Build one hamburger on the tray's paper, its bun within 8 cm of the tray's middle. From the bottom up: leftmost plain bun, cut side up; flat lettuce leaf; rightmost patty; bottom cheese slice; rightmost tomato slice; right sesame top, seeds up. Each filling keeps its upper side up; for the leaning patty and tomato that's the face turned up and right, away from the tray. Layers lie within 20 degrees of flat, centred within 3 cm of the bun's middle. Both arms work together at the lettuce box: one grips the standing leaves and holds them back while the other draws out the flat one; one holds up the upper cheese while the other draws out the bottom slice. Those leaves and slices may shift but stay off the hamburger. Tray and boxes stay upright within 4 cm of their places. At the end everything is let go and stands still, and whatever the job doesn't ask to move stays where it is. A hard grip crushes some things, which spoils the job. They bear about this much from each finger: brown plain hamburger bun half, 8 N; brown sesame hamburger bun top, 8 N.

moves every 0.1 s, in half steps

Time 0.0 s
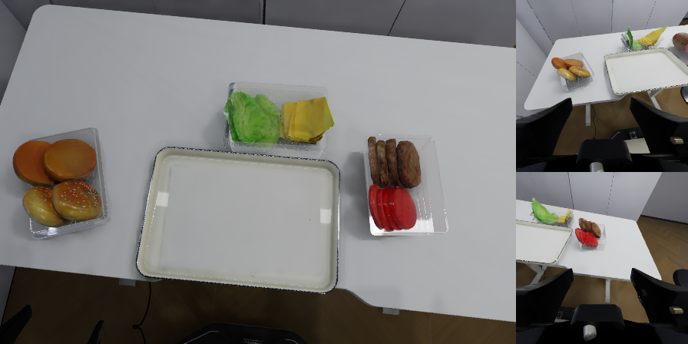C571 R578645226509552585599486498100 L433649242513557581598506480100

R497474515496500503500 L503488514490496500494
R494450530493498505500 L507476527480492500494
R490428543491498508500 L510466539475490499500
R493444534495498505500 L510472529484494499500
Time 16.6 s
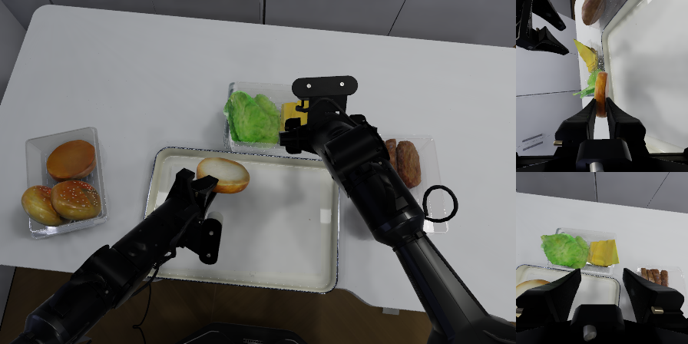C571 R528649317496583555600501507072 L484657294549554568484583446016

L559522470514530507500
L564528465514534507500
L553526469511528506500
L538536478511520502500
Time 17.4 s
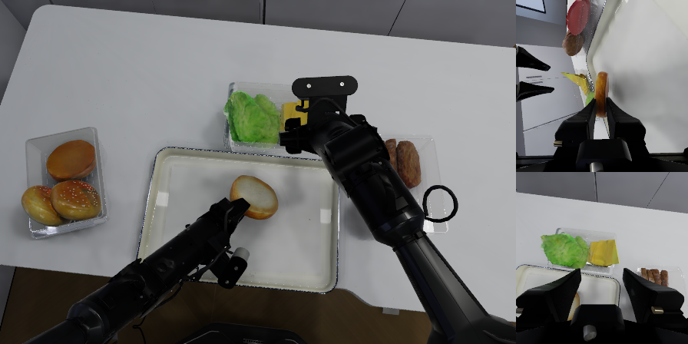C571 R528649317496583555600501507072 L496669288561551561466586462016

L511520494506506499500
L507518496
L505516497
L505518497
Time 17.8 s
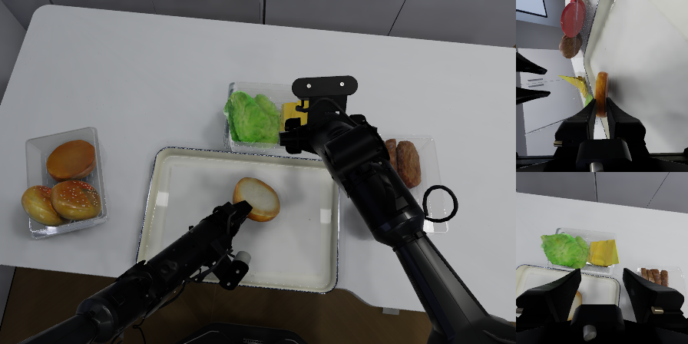C571 R528649317496583555600501507072 L497672288562550561465587465016

L505518495
L503520495
L503518495
L501514496
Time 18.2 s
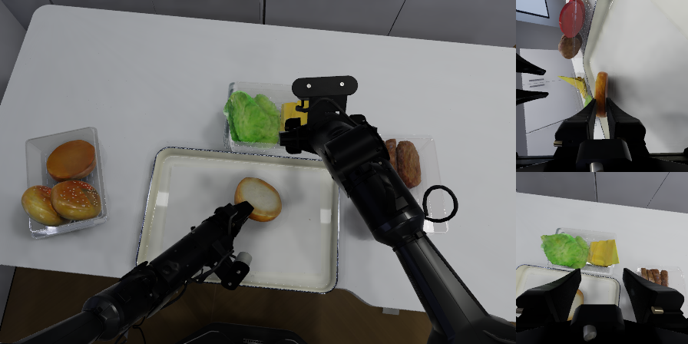C571 R528649317496583555600501507072 L498674288562548562466588466016

L501512494
L499512494
L499510494
L499510494
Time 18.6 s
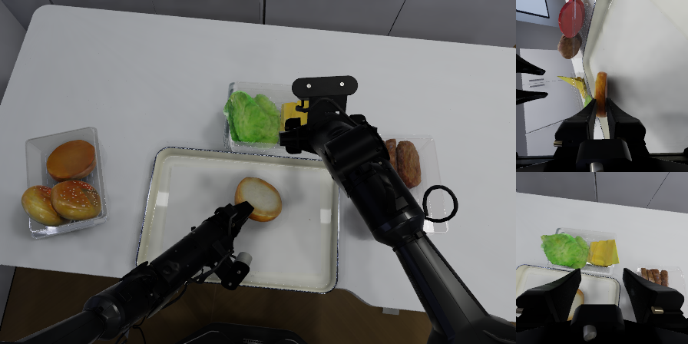C571 R528649317496583555600501507072 L498674288562548562466588466016

L499510494
L501508494
L499506496
hold
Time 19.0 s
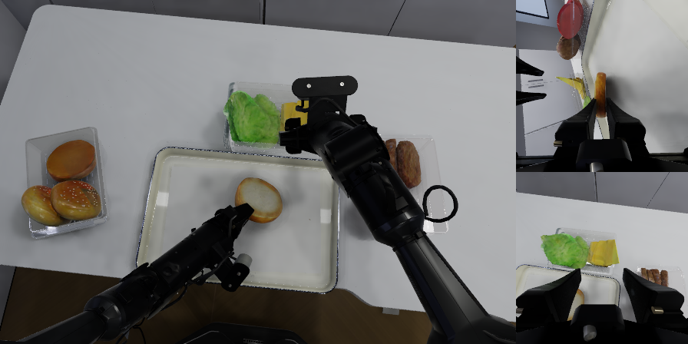C571 R528649317496583555600501507072 L498675287562548561466587465016

hold
hold
hold
L500504500500500502514
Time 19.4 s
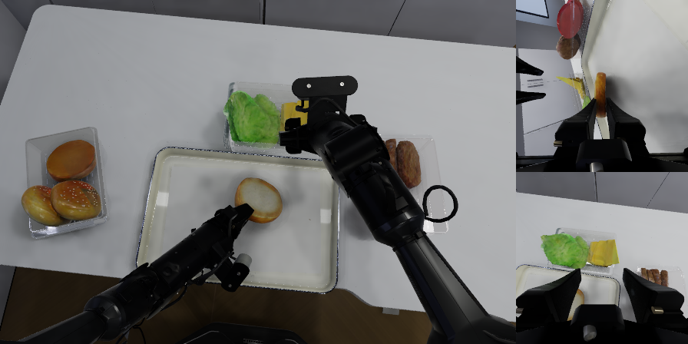C571 R528649317496583555600501507072 L498675287562549561467587465016

L500506500502500502512
L500506500502502500523
L503502504504502499517
L488494490498500502512
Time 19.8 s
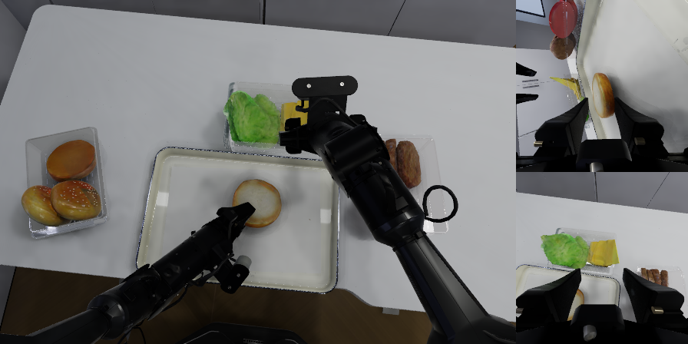C571 R528649317496583555600501507072 L497678286561551560465586463045

L473490475493500507500
L467476468485496509500
L467464468479494508500
L475442478473486499500
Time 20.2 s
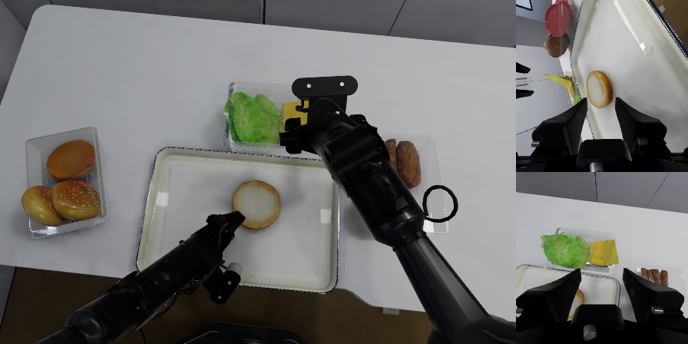C571 R528649317496583555600501507072 L492677282558559557462581455048

L483422487468480494500
L491418504469472488500
L493424514470470484500
L500440520471472479500
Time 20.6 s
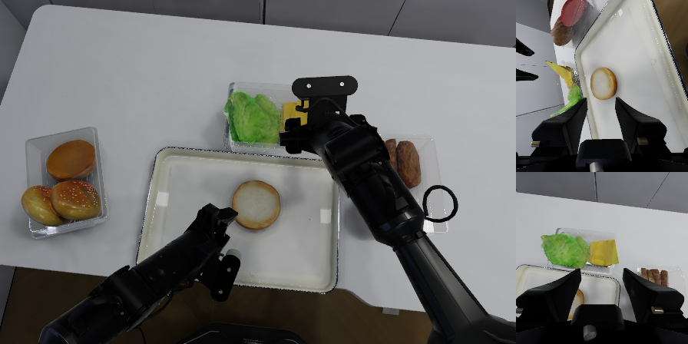C571 R528649317496583555600500507072 L490667280551568553474571435048

L507446523473472475500
L506452531476466472500
L505458538480466473500
L504468542480464473505
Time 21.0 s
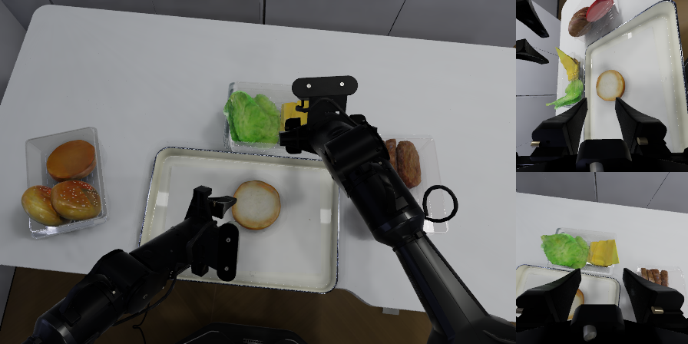C571 R528649317496583555600500507072 L491662284551569552496562422049

L503472544481462475505
L503474544480462473500
L501474545480462473500
L501474547483462475500
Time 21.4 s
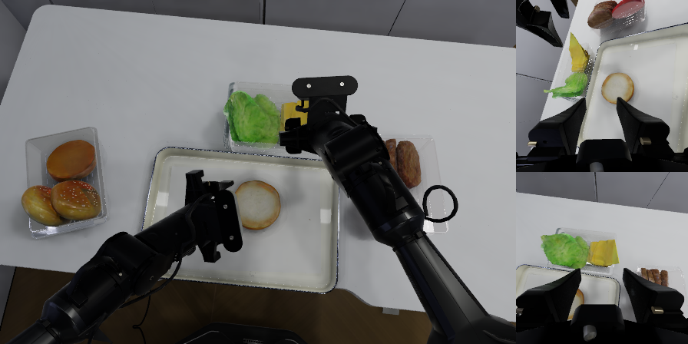C571 R528649317496583555600500507072 L491660290548569554521551417052

L501474547482462473500
L499474547482462473500
L497474547482462473500
L497472547482462471505
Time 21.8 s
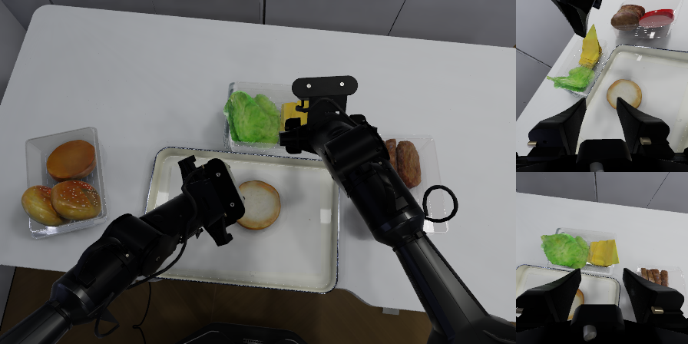C571 R528649317496583555600500507072 L491659296545569556545537419054

L497472547484462471505
L497474547484462473500
L497474545484462471500
L495476534490474482500
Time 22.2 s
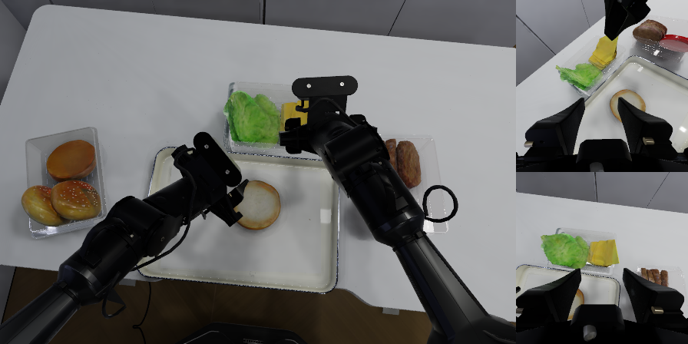C571 R528649317496583555600500507072 L491658302543569558566520427057

L494478532493476483500
L494478532495478485500
L495478534495478483500
L495478527498484488500
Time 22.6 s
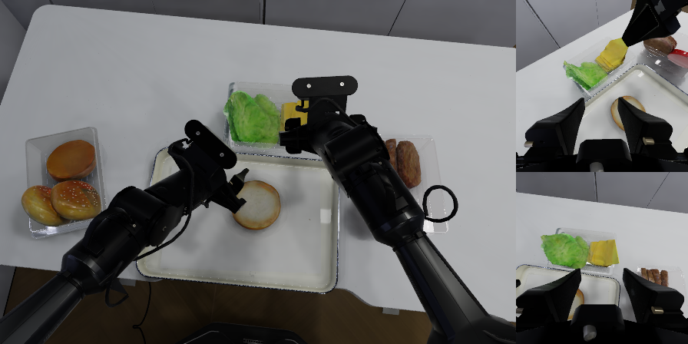C571 R528649317496583555600500507072 L490658305541569559575511434057

L495478525498486490500
L495478525498486488500
L493476528498484488500
L493476528497482486500
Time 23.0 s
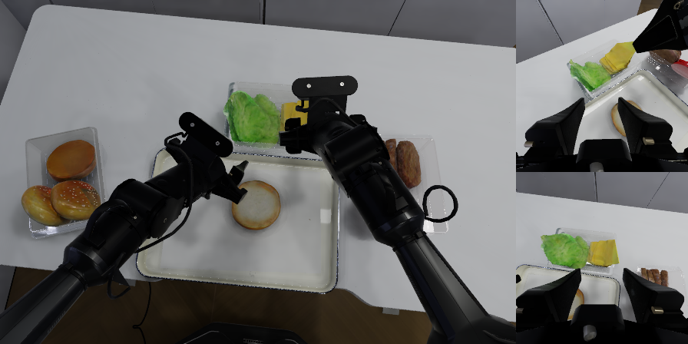C571 R528649317496583555600500507072 L490657308540570559581503441057

L496478523498484488500
L495478517501492494500
L496480513
L496480513
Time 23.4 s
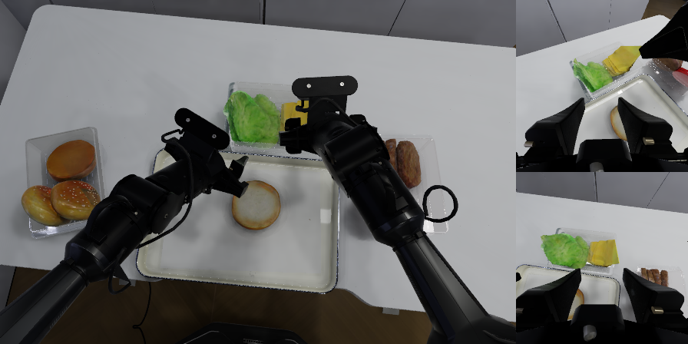C571 R528649317496583555600500507072 L490657309539570560584499446057

L498480513
L498478511
L498482509
L499490504
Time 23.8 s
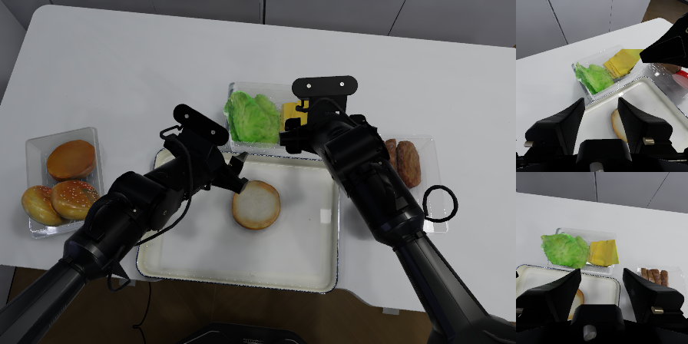C571 R528649317496583555600500507072 L490656310540569561584499446057

L498492502
L500494500
L500496500
hold
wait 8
